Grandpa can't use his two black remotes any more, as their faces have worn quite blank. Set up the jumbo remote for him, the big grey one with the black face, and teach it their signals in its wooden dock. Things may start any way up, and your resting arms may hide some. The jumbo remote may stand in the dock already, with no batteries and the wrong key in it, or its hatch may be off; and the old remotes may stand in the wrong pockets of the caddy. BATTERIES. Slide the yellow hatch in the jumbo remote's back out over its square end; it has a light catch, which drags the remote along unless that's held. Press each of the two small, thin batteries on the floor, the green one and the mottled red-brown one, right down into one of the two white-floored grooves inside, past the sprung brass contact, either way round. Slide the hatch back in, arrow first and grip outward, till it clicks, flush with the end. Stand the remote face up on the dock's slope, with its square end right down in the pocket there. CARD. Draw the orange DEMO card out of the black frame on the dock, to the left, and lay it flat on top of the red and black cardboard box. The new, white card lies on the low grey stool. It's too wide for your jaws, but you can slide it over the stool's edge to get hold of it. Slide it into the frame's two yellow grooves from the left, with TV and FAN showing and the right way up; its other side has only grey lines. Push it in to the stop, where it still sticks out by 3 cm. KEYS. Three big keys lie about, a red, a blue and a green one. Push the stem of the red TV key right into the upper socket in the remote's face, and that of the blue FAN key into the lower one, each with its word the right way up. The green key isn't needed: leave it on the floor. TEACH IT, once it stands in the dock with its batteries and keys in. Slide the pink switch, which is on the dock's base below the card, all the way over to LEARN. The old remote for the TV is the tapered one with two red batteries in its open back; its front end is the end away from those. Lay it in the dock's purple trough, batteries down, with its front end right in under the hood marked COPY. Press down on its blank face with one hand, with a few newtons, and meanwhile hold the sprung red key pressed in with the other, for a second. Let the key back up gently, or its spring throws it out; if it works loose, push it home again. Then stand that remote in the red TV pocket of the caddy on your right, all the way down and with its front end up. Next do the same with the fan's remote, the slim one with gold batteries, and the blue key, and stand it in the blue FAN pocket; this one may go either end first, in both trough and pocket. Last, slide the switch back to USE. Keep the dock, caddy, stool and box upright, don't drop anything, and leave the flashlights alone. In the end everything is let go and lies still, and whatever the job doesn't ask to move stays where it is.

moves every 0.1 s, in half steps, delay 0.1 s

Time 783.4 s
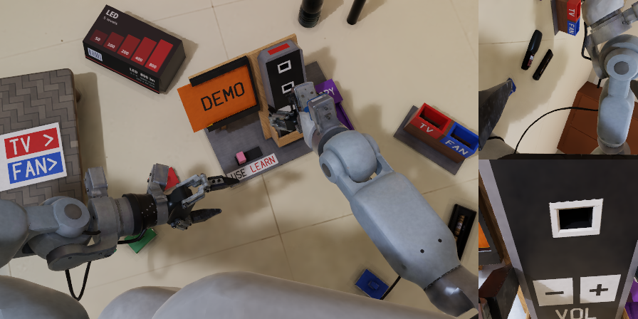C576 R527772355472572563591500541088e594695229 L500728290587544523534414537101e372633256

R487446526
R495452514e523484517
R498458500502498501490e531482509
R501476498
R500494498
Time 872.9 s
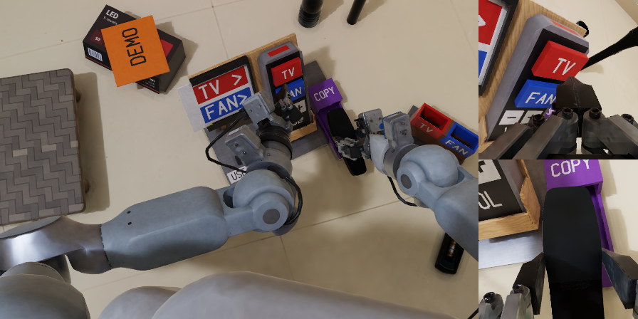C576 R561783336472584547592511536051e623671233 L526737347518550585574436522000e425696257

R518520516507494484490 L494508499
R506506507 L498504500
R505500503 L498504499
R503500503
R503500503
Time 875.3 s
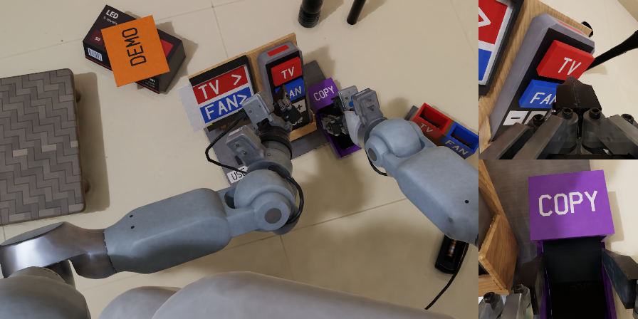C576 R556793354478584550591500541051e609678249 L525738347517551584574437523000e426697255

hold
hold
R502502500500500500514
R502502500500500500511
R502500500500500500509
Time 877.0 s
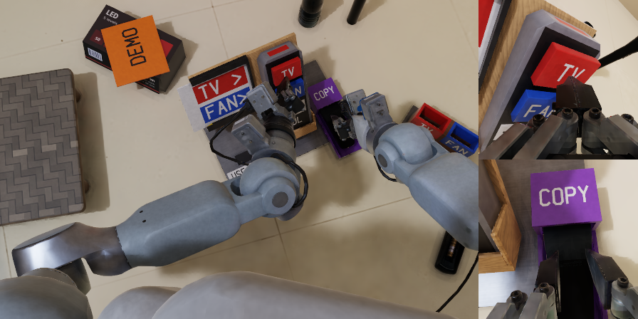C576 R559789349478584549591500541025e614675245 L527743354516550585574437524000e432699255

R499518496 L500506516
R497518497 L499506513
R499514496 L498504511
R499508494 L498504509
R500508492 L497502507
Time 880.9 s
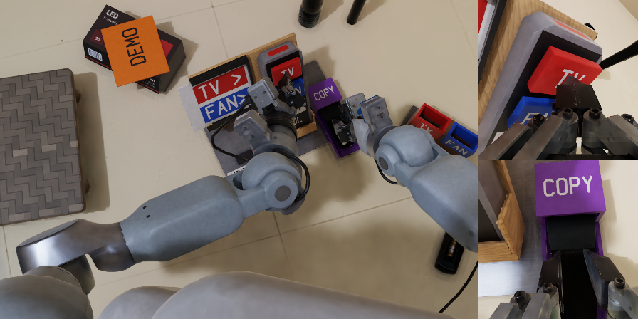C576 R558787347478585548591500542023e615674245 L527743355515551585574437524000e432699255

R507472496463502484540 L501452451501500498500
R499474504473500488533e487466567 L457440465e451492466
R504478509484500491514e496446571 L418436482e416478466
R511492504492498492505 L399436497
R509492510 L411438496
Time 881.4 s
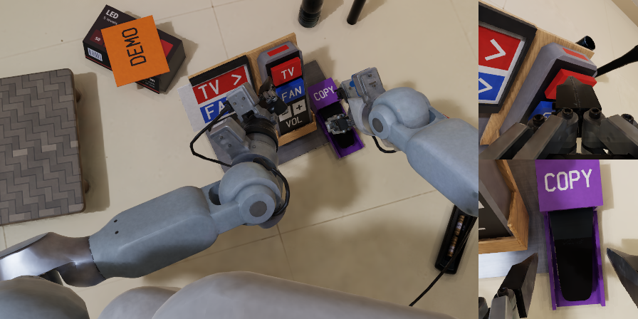C576 R559783345486595528591501541065e614667256 L515732350515550585574437524000e421697250

R501496506 L441456493
R499494506e504470526 L466468494
R499494506e504470526 L492484492
R505492511 L503492493
R497496505 L508496492
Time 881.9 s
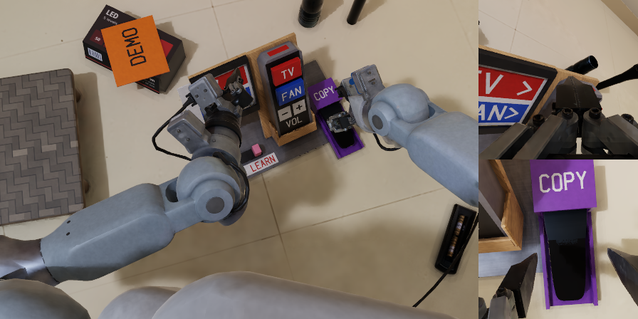C576 R560782346488595528591499541066e615662260 L502725350515550585574437524000e409690248

R495500497 L506496492
L506498492
R501498504 L505498495
R501498504 L503500497
hold
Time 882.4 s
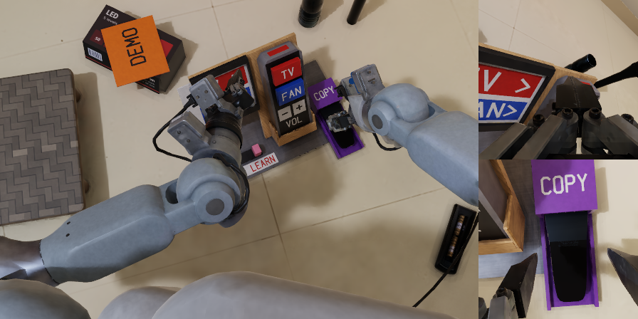C576 R560782346487595528591500541066e615662260 L503724349516550585573436524000e408690248

hold
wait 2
R497518505
R494534510498502500500
R495544505
R499544506e472500529
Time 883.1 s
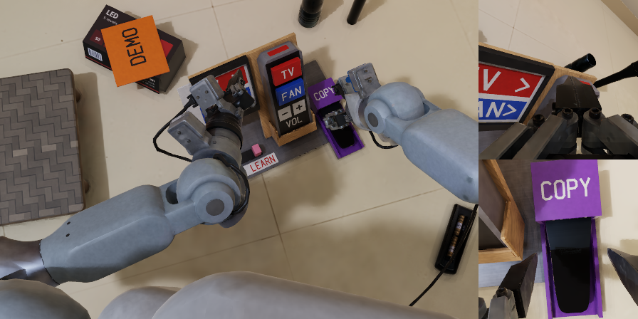C576 R558786348487595528591501541066e612663263 L503724349516550585573436524000e408690248

R501538504e474492531
R504530507
R504520507
R503514503
R501508498500500500460
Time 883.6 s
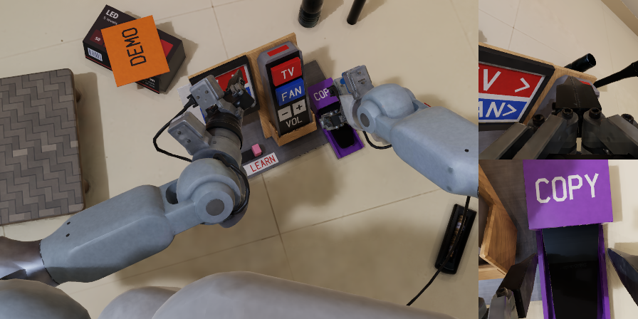C576 R558793350487595528591500540066e606664267 L503724349516550585573436524000e408690248

R501504496500500500460e500492508
R499504494500500500460e500490508
R501504496500498498460
R501504496500498500460
R501502496498500500460
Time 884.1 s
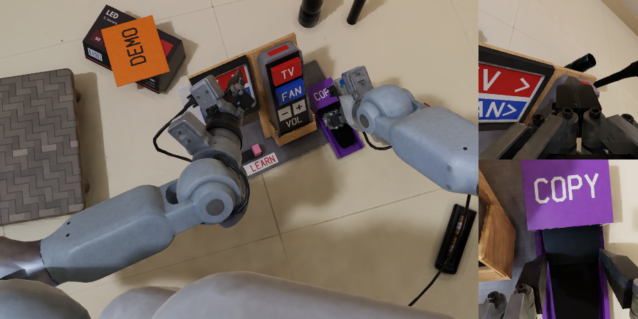C576 R558793350487595528591500541047e606663269 L503724349516550585573436524000e408690248

R501502496
R501502496
R501502496
R499502496
hold
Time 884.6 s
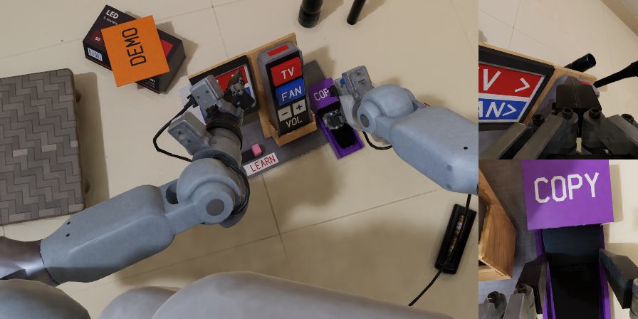C576 R558793350487595528591500540047e606662268 L503724349516550585573436524000e408690248

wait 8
R508502480
R514500462
R523498447
R522496444
R515484449e542472478
R508472455501500504490e541464482
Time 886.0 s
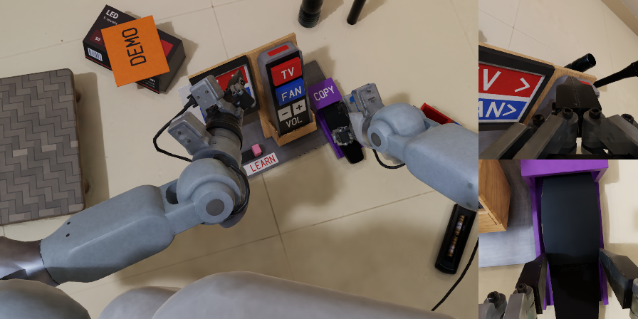C576 R563793339488596527592500540047e614661262 L503724349516550585573436524000e408690248

R509458459503514503490
R515452458502532501490
R518470436500554502490
R527488422501572504490
R536502407500578502490
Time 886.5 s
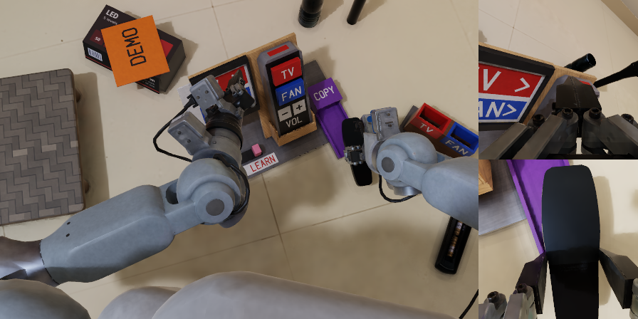C576 R570787324497596530600500510047e624658251 L503724349516550585573436524000e408690248

R540502408500580502490
R537500413500578502490
R543498418502576500490e504534429
R531496441502556500490e501528442
R519498459502540501490
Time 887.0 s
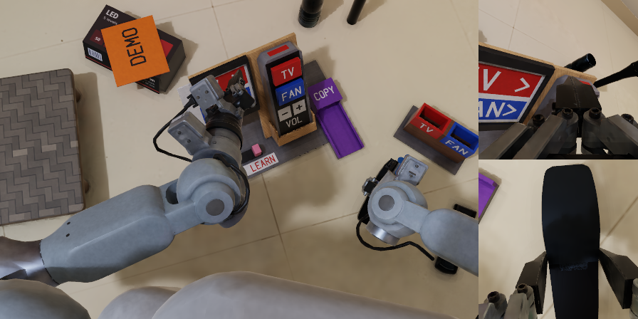C576 R583788301518595524582499443047e627665234 L503724349516550585573436524000e408690248

R512496489504522501490
R504496501502506501490
R502494510
R502494510
R502494510
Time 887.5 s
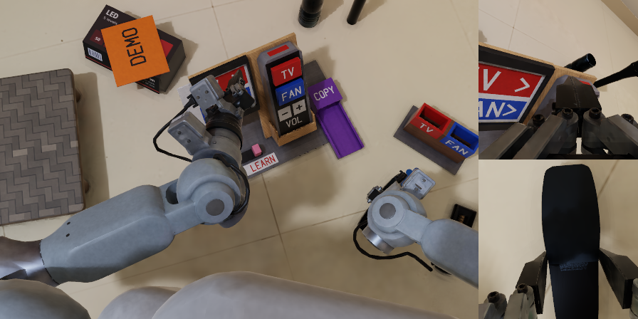C576 R584788296520595522574500433047e627667230 L503724349516550585573436524000e408690248

R502494510
R502496508
R501496506
R501498504
hold
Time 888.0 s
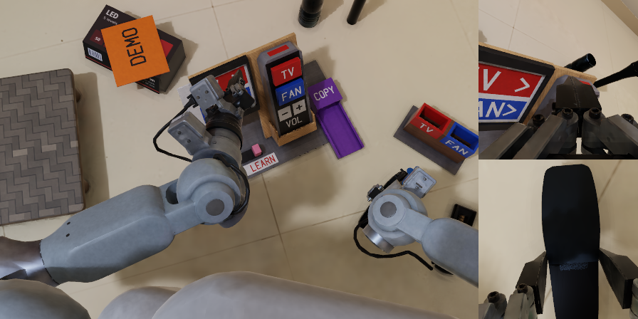C576 R585788297520595523574501433047e627668230 L503724349516550585573436524000e408690248

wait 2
R500518500503500495490
R500538498506500492490
R493544489
R497536488
R501516498
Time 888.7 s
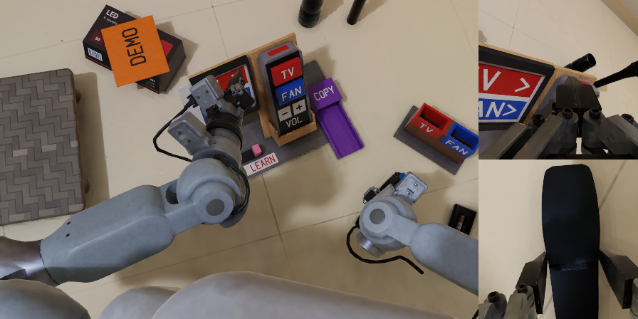C576 R584793298523594526574500433047e625671231 L503724349516550585573436524000e408690248

R499506496
R499504494
R499504494
R499504496
R497504497
R497502497
R499502496
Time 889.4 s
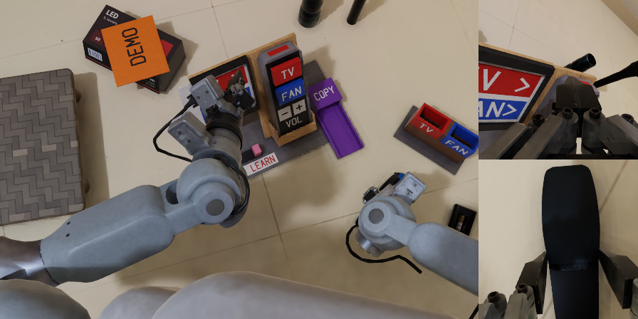C576 R585794298523594526574500433047e624671231 L503724349516550585573436524000e408690248

hold
hold
hold
hold
R500500500500500500514
R500500500500500500511
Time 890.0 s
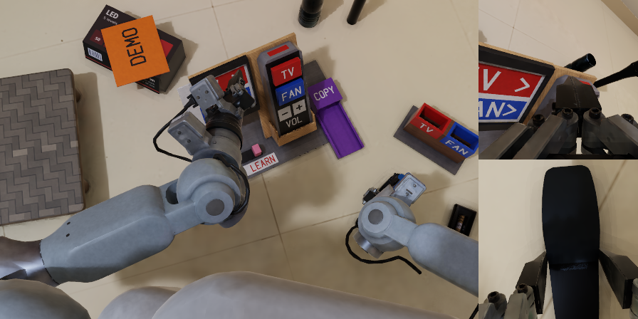C576 R585795298523594526574500433047e624671231 L503724349516550585573436524000e408690248

R500500500500500500509
hold
hold
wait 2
R501474504502500500500
R502448508504502499500
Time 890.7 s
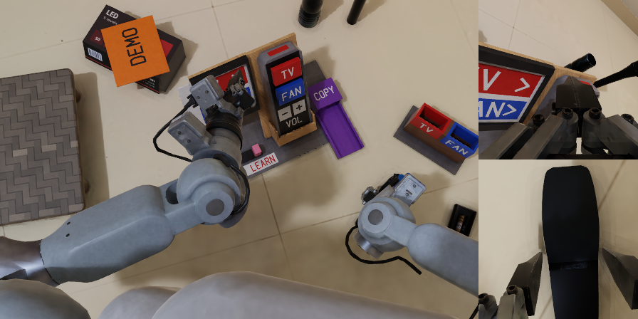C576 R584794297523594526574500433057e624671231 L503724349516550585573436524000e408690248

R512442518490504511506
R520448524474504522506
R530462540461502536511
R525482537452500548509
R531488538464502537506e488500538
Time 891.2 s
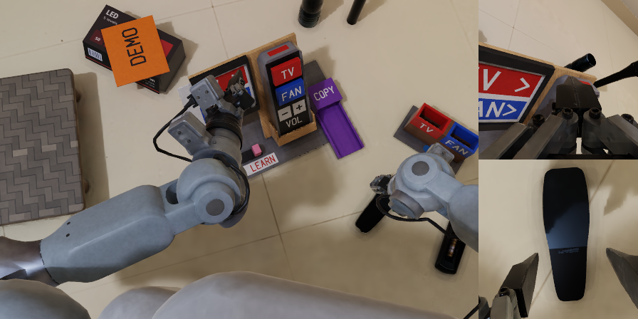C576 R584785297501600500574499433066e629663233 L503724349516550585573436524000e408690248

R528492531476502522500e481510531
R509500510488502511500
R508500508
R505498503
R503498503
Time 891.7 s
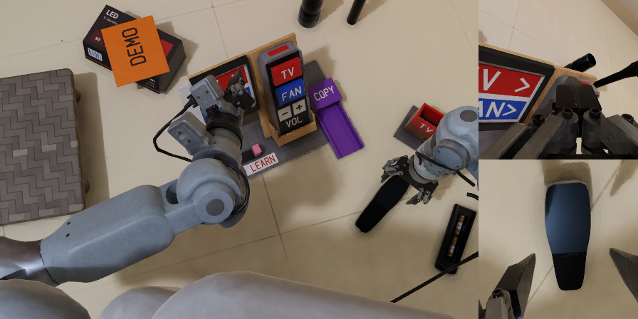C576 R588784301486598484574500433069e627664239 L503724349516550585573436524000e408690248

R503498503
R503498503
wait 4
R497518495
R493536489498502500500
R490546484
R491546486
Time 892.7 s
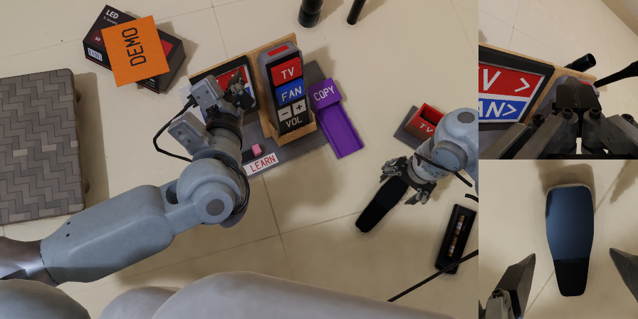C576 R587788301485598485573500432069e626665239 L503724349516550585573436524000e408690248

R493540487
R491536490
R496524491
R496516493500500500500
R497508495500500500460
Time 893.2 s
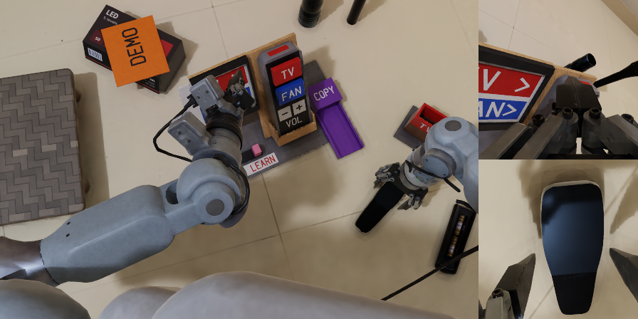C576 R586795300485598484573500432069e623669240 L503724349516550585573436524000e408690248

R495506495500500500460
R495504495500500500460
R495504495500500500460
R495504495500500500460
R497504495500500500460
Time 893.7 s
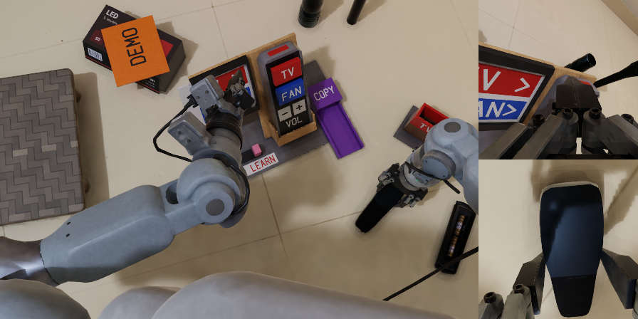C576 R586796300485598485573500432050e623669240 L503724349516550585573436524000e408690248

R497504495
R497504495
R497504495
R497504495
R497504495
R497502495
R497502495
R497504497
R497504497
R497502497
R497502497
R497502497
R497502497
R493476497500498502490
R491448498
R502412518511498493490
R509388539524496486490
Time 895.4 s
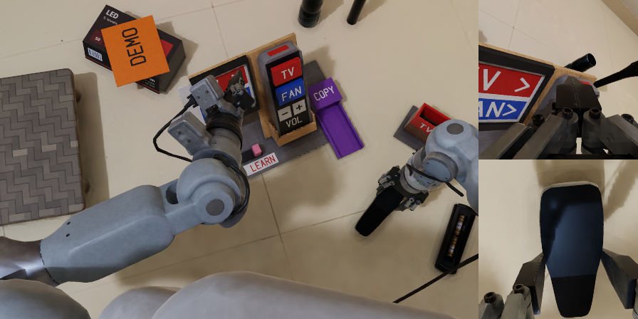C576 R586790298486598485573500432050e626666238 L503724349516550585573436524000e408690248

R512378551534494478490
R517380556540494470490
R520386561547494464490e522478462
R525392564551494461490e513490466
R527412562552494459490
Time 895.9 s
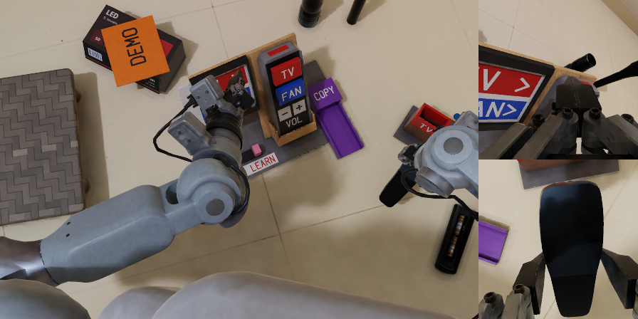C576 R594762312515597520576502435050e634657229 L503724349516550585573436524000e408690248

R536428568555494454490
R540456565555494452490
R541474569555494452490
R542494566553494455490
R544504566553496455490e446574506
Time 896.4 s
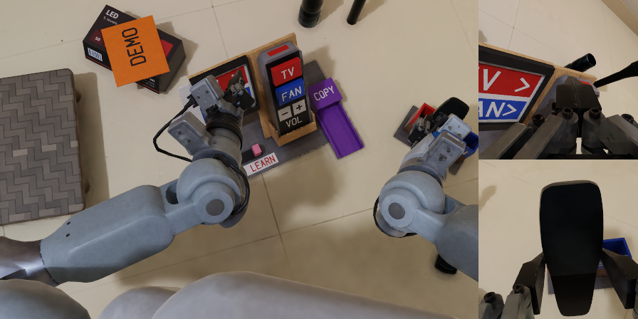C576 R605745333548558566580502440050e630663229 L503724349516550585573436524000e408690248

R535512545539498466490e448570498
R531516526526500478490
R524502517514502489490
R512500507e491510496
R503496503e496506493
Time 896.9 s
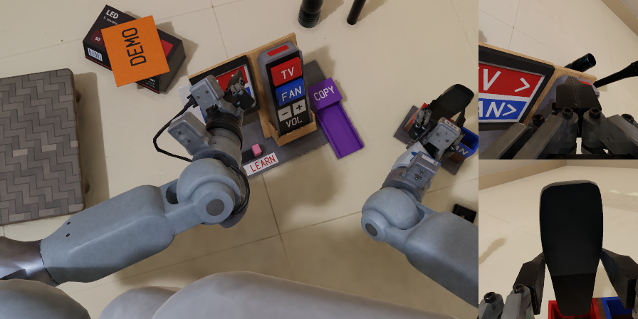C576 R611746342555527579582500443050e621675230 L503724349516550585573436524000e408690248

R503496503
R503496503
R503494503
R503494503
R501494504
R501496504
hold
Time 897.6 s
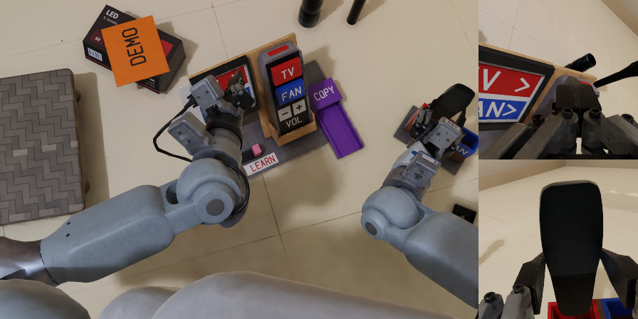C576 R611746342556527579582500442050e621676229 L503724349516550585573436524000e408690248

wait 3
R498508499505500497490
R497516497511500493490
R500530490505502495490
R504534489e475532471
R503528495e475532465
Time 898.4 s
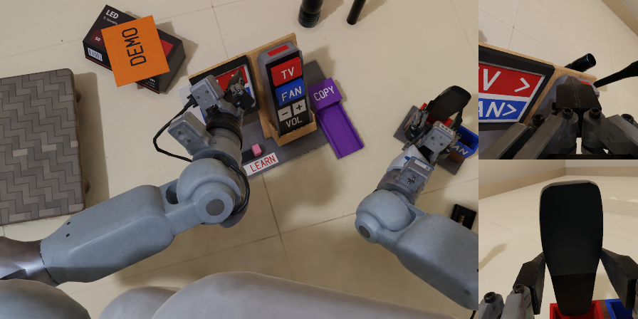C576 R610748343556521580582500442050e617679230 L503724349516550585573436524000e408690248

R508534490
R506542492
R503548495
R503554493e462534480
R504556493e457536475
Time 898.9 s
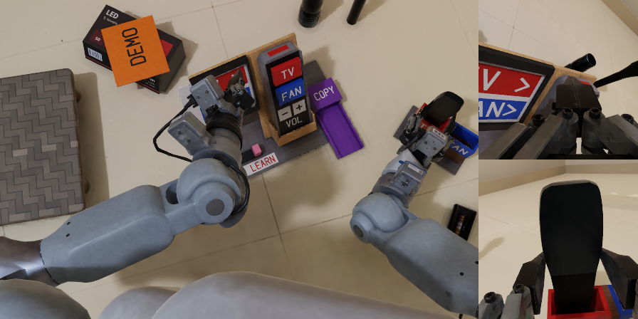C576 R610757343556521580582500442050e611685227 L503724349516550585573436524000e408690248

R509558488
R508552492
R505544495
R505536495e466522485
R505528495e470522478
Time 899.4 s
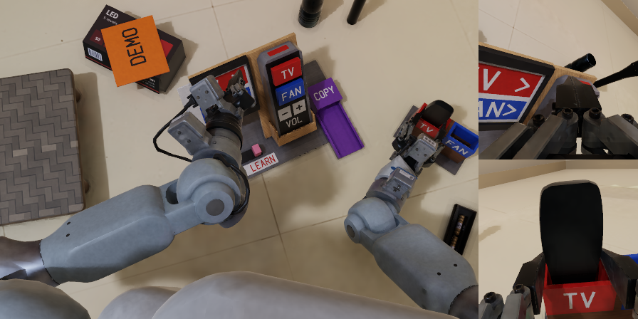C576 R610768343556521580582500442050e602692225 L503724349516550585573436524000e408690248

R508526490
R504514493
R503506495
R501504496
R501502496
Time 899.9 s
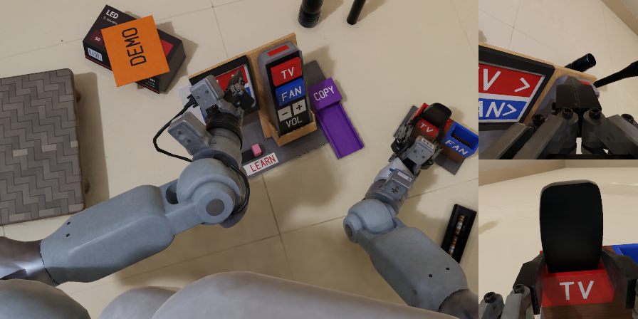C576 R611771342557521579581500442050e598694224 L503724349516550585573436524000e408690248

R499502496
R499502496
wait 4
R500500500500498500514
R500500500500498500511
R502500500500500500509
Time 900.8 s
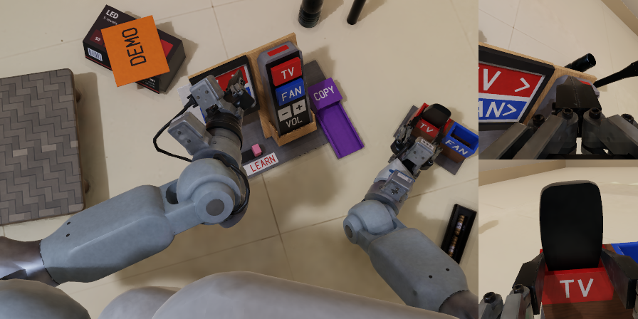C576 R611772342557521580582500442055e598695223 L503724349516550585573436524000e408690248

hold
hold
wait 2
R486498483
R473494463499498502500
R474494432495496503500
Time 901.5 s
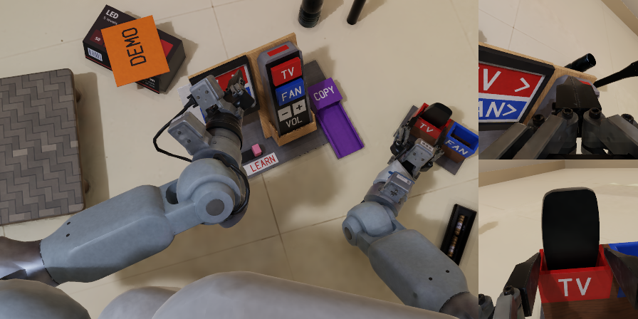C576 R609771340557521580581500442060e599694221 L503724349516550585573436524000e408690248

R482490414492496502500e527490412
R509508397481494508500e545472393
R537526385471494517500
R560524385469492516507
R547524393471490515507
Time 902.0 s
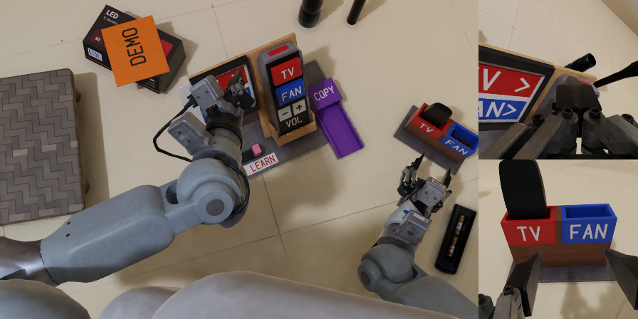C576 R612774315550539577584497446061e611686201 L503724349516550585573436524000e408690248

R542526392471488515507e562420432
R544526391469488516500e556416440
R545526395471492515500
R538524407475492514500
R523518433480492511500
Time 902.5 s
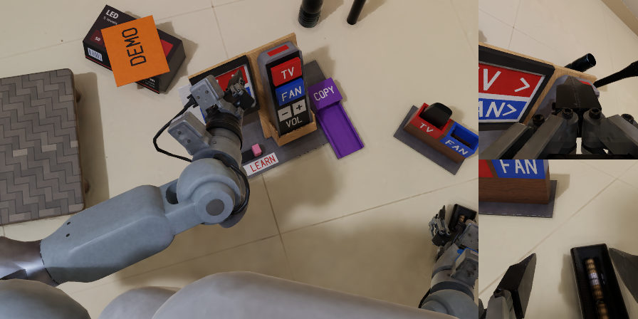C576 R623783288536565567589497455068e627666188 L503724349516550585573436524000e408690248

R518510455487494505500
R506504482495498503500
R503502493
hold
hold
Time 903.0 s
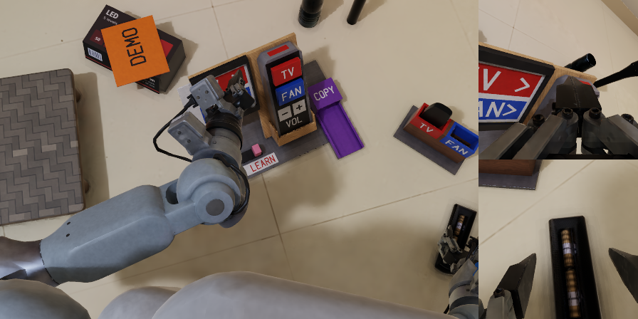C576 R626785280531572562591498458068e631659186 L503724349516550585573436524000e408690248

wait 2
R509514510502498500500
R517528519504496499500
R520532526
R521528528503498497500
R517528529
R519530526
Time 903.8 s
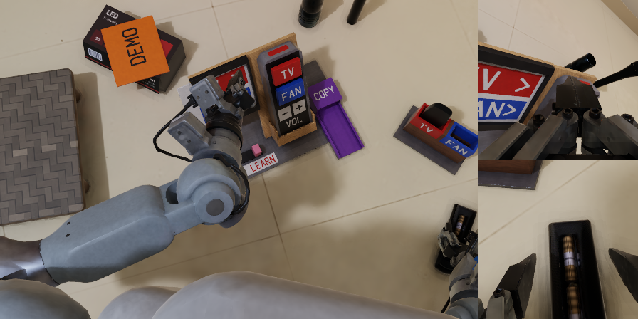C576 R628791285529570565592498460068e628664188 L503724349516550585573436524000e408690248

R515528527
R513526528
R509518521
R507510513
R503504505500500500460
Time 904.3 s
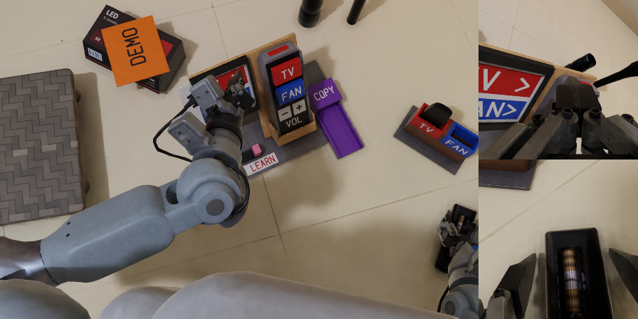C576 R631797290530570565592498460068e625670191 L503724349516550585573436524000e408690248

R500502502500500500460
R499500502500500500460
R499500502500500500460
R499500502500500500460
R499500502500500500460
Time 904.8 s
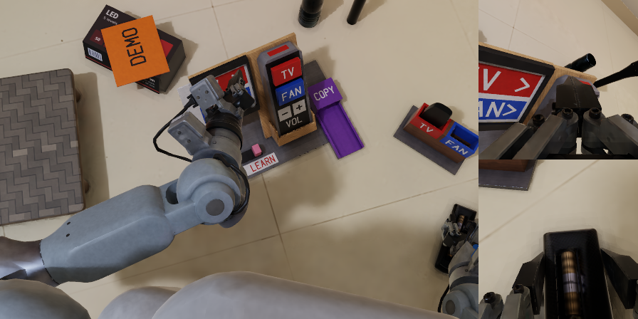C576 R631798291530570565592498460051e625670191 L503724349516550585573436524000e407689248

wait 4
R493474506500498502490 L480514484504512507514
R486448511 L459530466508524515508
R462432515498506509490 L449544442515540519520
R434430515493514516490 L459540429521554520514
R400440519487522524490 L468544417524558523525
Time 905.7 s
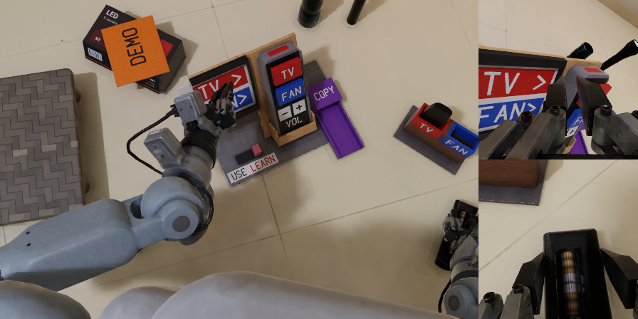C576 R627789292529573562590500457051e628666191 L497728342531543585582442499015e393678245

R384452521480528527490 L484542415528560522517
R373456528480528529490 L509546406528562522526e463446490
R376454531482528529490e458560514 L523546404528560522518e482470492
R381456526482530529490e447570521 L546544405525556521525
R382456523480532529490 L561540408525556521517
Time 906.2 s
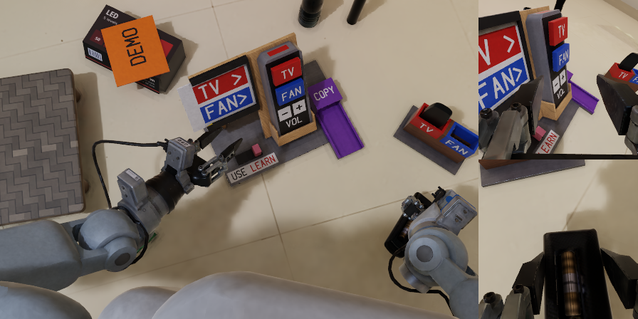C576 R598779294523590537574508433051e623673195 L500736319568531566573467440052e380661243

R386458522480530527490 L578532410524552517514
R386456529482530527490 L581528417524546515506
R390458522479530525490 L583528423520542514500
R396460520479528523490 L576526431518538514500
R401464517479530523490 L557518452513528511500e522530499
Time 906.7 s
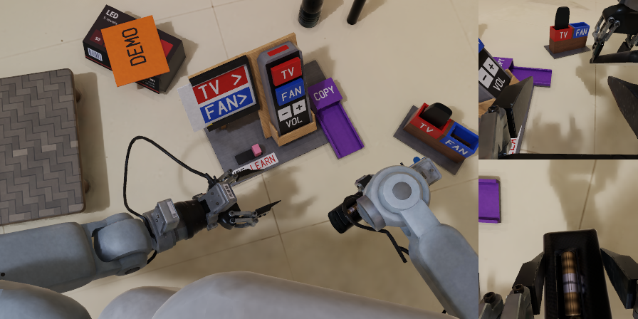C576 R568770296507599511550507414051e609689208 L520744296587532537541493409068e384667245

R402468513479530525490 L537512467508518508500e516522496
R444476513487520513490 L514506489505508503500
R463486509492514508490e517478554 L505500495
R480496501495506505490e511486528
R501498504
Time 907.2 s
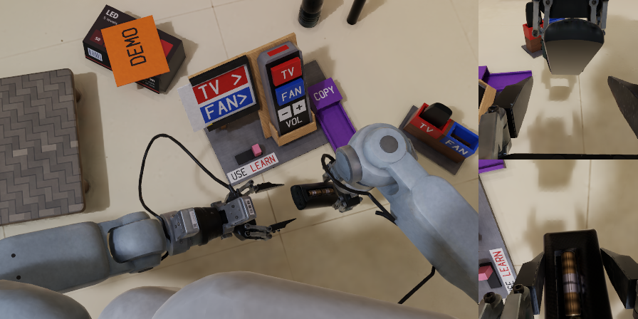C576 R548764297490599498531501405051e610686227 L527746290590534529531499405068e387671246

R506500501
hold
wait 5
L514502509500502502500
L528502516501504504500
L538506520
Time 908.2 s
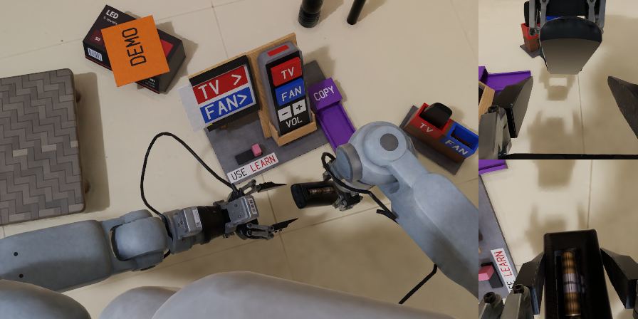C576 R548764297490599498531501405051e610686228 L529747291590535528529500404068e388673246

L541512517
L542520513
L542522513
L527516510
L514510507
